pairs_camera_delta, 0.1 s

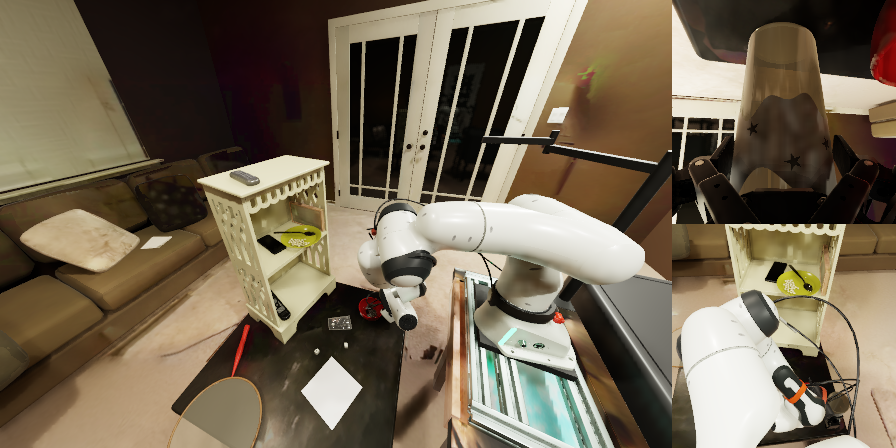R 299 351 1099, 11 -2 99, -99 -3 11, 88. Camera 967, -4 -86 -51

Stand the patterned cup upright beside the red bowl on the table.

position x=+0 y=+16 z=+8 rotation rx=-0.5 ry=-0.9 rz=-0.6
